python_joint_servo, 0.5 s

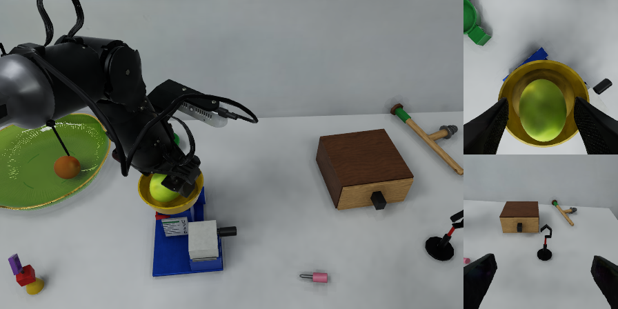R joints 4 -4 -2 0 29 2, 165 -289 146, 96 2 -29, 3 -100 3, 100. L joints -20 104 -81 -5 56 15, 371 117 122, 20 -15 -97, -59 -81 0, 66. Camera 8 25 540, 69 0 -72, -3 -100 -3
right.servo_j([0.067, -0.065, -0.028, 0.007, 0.509, 0.027])
right.gripper.move(0.100)
left.servo_j([-0.350, 1.823, -1.416, -0.095, 0.985, 0.264])
left.gripper.move(0.066)

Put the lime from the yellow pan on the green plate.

left.servo_j([-0.351, 1.823, -1.406, -0.095, 0.971, 0.264])
